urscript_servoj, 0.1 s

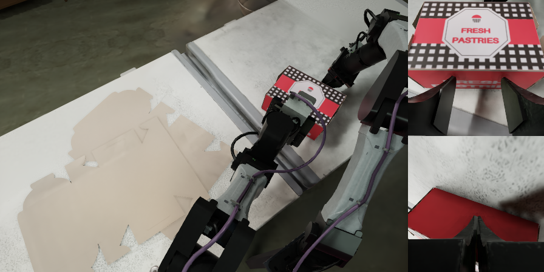R joints -55 141 122 -65 -23 17, 333 -569 47, 38 15 -91, -86 -31 -41, 0. L joints -64 150 108 31 6 1, 288 -411 66, 33 -93 -18, -94 -33 0, 62. Camera 99 -1 685, 39 -25 -89, -54 -84 0
servoj([-0.9567, 2.4626, 2.1361, -1.1346, -0.4060, 0.2931]) # right
rq_move(255) # right
servoj([-1.1198, 2.6184, 1.8846, 0.5493, 0.1072, 0.0214]) # left
rq_move(74) # left

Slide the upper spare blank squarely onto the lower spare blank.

servoj([-1.0380, 2.5016, 2.2546, -1.2188, -0.5449, 0.2105]) # right
servoj([-1.1153, 2.4796, 1.6471, 0.6334, 0.1116, 0.0242]) # left
rq_move(201) # left
